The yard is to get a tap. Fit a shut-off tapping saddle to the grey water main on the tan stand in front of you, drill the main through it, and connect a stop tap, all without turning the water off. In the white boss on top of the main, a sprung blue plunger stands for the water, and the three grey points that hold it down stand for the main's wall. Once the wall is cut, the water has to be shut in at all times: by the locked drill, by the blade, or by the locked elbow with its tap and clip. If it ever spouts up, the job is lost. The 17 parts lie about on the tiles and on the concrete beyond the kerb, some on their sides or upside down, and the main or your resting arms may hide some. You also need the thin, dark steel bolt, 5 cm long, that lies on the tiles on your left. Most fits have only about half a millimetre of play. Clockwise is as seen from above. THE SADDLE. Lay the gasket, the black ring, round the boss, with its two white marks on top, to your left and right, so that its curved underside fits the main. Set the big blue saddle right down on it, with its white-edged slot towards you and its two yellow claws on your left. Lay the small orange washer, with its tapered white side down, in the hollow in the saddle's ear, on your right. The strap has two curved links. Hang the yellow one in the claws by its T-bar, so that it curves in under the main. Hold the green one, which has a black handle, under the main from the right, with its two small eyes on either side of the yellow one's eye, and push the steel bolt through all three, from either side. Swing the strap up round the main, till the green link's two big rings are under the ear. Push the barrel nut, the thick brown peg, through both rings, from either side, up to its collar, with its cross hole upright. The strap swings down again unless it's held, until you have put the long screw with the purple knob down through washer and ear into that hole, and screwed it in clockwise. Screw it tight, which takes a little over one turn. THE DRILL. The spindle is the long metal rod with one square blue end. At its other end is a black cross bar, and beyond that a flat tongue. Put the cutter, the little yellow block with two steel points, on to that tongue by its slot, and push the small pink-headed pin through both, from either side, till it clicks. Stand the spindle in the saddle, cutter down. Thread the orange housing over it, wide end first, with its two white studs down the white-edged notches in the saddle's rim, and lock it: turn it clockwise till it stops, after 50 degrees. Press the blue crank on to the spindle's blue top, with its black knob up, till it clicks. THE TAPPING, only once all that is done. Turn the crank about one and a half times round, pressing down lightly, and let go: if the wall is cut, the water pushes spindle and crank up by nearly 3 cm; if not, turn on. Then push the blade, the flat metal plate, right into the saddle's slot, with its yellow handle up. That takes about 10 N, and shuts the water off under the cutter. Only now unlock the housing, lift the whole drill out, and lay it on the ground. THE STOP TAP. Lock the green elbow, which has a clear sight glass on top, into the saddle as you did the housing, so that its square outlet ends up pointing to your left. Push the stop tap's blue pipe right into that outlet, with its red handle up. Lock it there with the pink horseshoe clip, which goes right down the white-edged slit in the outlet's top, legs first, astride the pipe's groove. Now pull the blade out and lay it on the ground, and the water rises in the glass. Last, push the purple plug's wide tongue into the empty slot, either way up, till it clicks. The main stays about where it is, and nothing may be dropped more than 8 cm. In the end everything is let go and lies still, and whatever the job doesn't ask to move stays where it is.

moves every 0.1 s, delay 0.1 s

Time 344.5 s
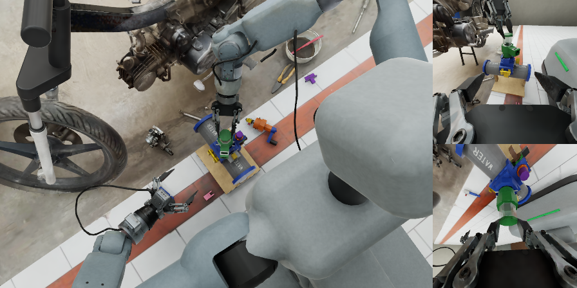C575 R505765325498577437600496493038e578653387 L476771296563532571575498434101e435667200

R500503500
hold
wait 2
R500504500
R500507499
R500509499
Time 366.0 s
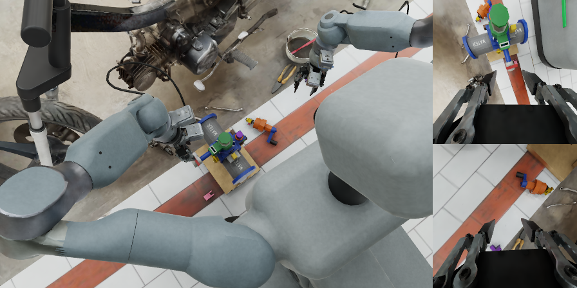C575 R583814387492595469401495511060e647686370 L479765315526596496527488404057e426634257

R534535545512471496500 L511503489513533504500
R534534544512471498500 L511506488513532504500
R530531538511474500500 L512510484513532504500e497504491
R528527535509477501500 L511513484512532504500e496509490
R516515520505488501500 L513517482511529502500
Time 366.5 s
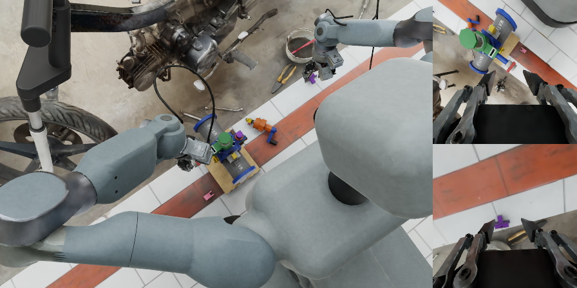C575 R597831409505599491409501458060e639690373 L482768311517598508466513407059e427631255

R507504506 L512519482511528502500
Re493490508 L510522480510527503500
Re491488510 L510523480509526503500
R502499501 L509527479509527503500
L508530478510528503500e496519508
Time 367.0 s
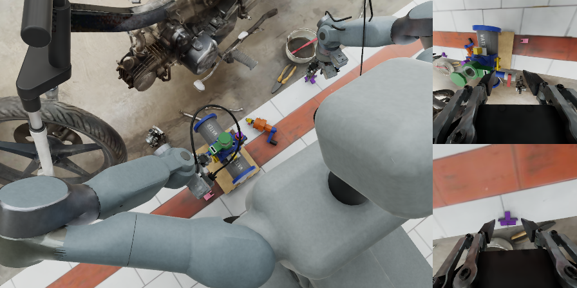C575 R601834413505600494412502453060e636688376 L487778305517596521424527441059e425636256

L506536476511530504500e496525512
Re493493506 L504541476512531504500
Re491491508 L501547474512533505500
L498551474512534505500
L496556474513535506500
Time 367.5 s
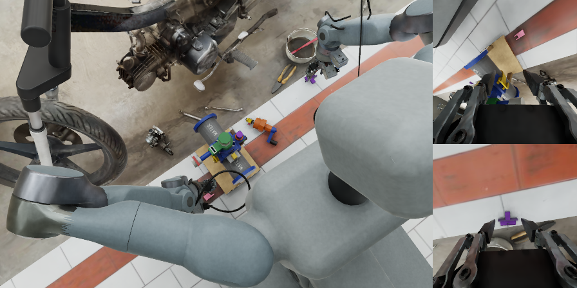C575 R600834413505600494412502453060e634686377 L490796296526591533404527502059e425650265

L493559476513536506500
L490561478513535506500e507554512
Re491493506 L485561483514534506500e507554501
Re489492508 L483556488513529506500
R502500501 L483552492511526506500
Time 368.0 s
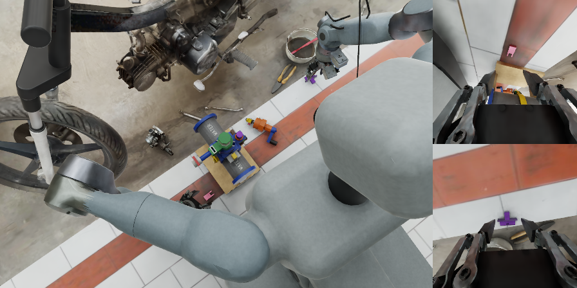C575 R600834412505600494412501453060e632684379 L488823286540585535424509565059e428674274

R502500501 L490531497506515503500e506526498
L494512500502504502500e500508493
L498501503
L501500502
hold
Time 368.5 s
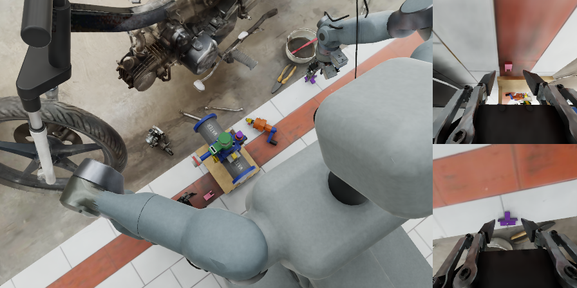C575 R600834412505600494412502452060e631684380 L484834284543584534437500578059e430684274

hold
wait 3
R501507499500499500476 L503507503500500500477
R501513499500499501476 L506513504500500500477
R502515499500500500483 L506514505501500500483
R504512500500500500495 L504512504501499500495e500511489
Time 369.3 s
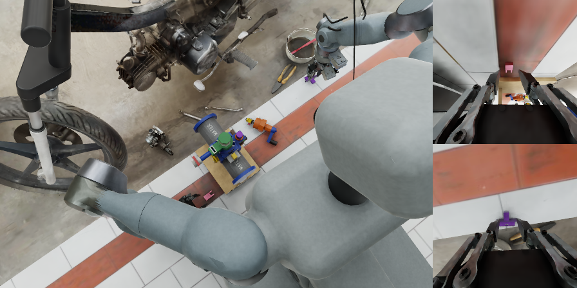C575 R600837412504600494412501452039e629685380 L486837285543584534437500577039e431687274

R502508500e489501504 L502508503e498507487
R504507500e489499505 L501506504
R503506501 L501506504
R502506500 L501506503
R502506499 L502506503e500505493
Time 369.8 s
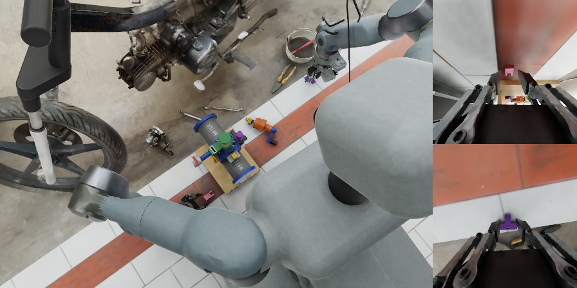C575 R600841413504600494412501452036e625687381 L488840287542583535436500577037e432691272

R502506499 L502506503e499505491
R502505500500500499492e491500503 L500504502
R501504499500500500492e490499504 L500503501
R501501500500499500466 L499502500500500501463
R503500501500500499470 L499501501500500501463
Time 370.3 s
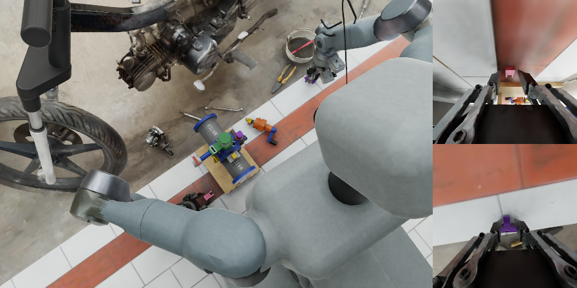C575 R600843412504600494412500452024e622688381 L489842287542583535436500577031e432692270

R501500501500500499482 L500500501500500500475
R501500500500500500487 L500500501500500500482
R501500500500500500487 L500500501500500500482
R501500500500500500487 L500500501500500500482
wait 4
R501489500 L499488500
R501477500 L497477499
R497467497499501500490 L494465496499498500490
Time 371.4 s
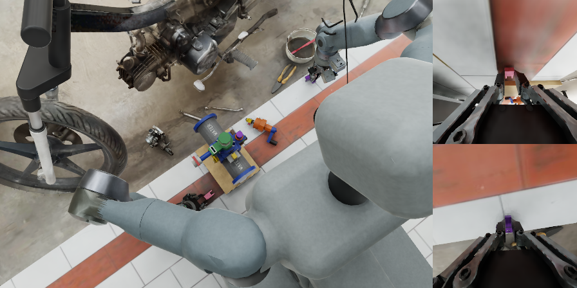C575 R601840412504600494412501452014e623685382 L489840288542584535436499577019e431689269

R492464492498503501490 L493459493497496499490
R479468472493511503490 L500447499493487498490e481450473
R470473455489518503490e512483499 L505439505489480498490e483444467
R464476447488520504490e510486498 L513432512487475494490
R466476448489520503490 L513432515487473492490
